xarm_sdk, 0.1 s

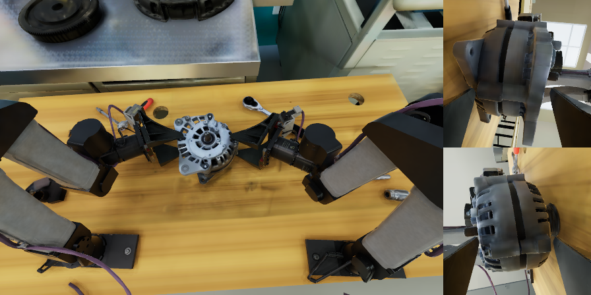R 262 -41 71, 49 85 -18, -10 -15 -98, 86. L 259 114 80, 45 -88 -13, 8 -11 99, 86. Camera 43 -16 541, 41 3 -91, 3 -100 -3
right.set_servo_cartesian([262.2, -41.2, 71.0, -100.1, 0.7, -30.1])
right.set_gripper_position(842)
left.set_servo_cartesian([259.4, 114.2, 79.6, 97.7, 1.2, 27.4])
left.set_gripper_position(840)

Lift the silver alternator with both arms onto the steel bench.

right.set_servo_cartesian([260.8, -42.0, 71.2, -100.2, 0.9, -30.3])
right.set_gripper_position(433)
left.set_servo_cartesian([259.1, 115.3, 77.4, 97.9, 1.6, 28.0])
left.set_gripper_position(430)
